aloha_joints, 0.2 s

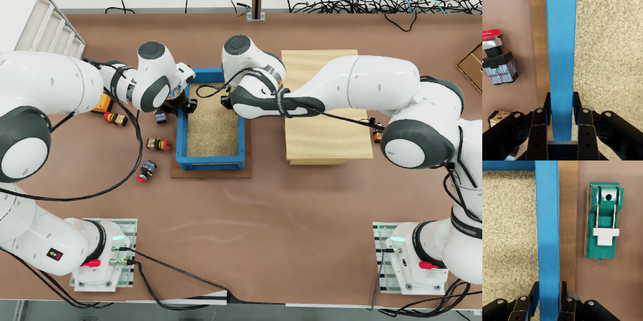R joints 39 49 18 -75 -16 122 59, 463 53 80, 1 0 -100, -1 -100 0, 30. L joints -26 14 -2 -133 -2 148 -29, 452 270 72, -2 0 -100, 1 -100 0, 29. Camera -44 33 1036, 31 2 -95, 0 -100 -2
[-0.456, 0.253, -0.043, -2.328, -0.030, 2.582, -0.512, 0.33, 0.676, 0.847, 0.307, -1.316, -0.287, 2.127, 1.038, 0.33]

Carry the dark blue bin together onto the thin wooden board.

[-0.456, 0.253, -0.042, -2.328, -0.030, 2.582, -0.512, 0.80, 0.676, 0.843, 0.308, -1.325, -0.281, 2.127, 1.029, 0.80]
